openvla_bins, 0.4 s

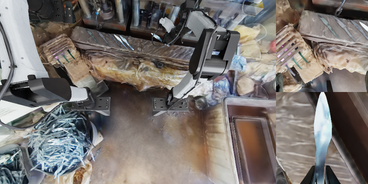R 156 -302 721, -38 0 93, 63 -74 26, 13. L -301 -286 472, -6 -23 97, 100 1 7, 98. Camera 1216, 5 -28 -96

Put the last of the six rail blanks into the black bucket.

129 128 125 127 128 127 0 128 128 128 128 128 128 255
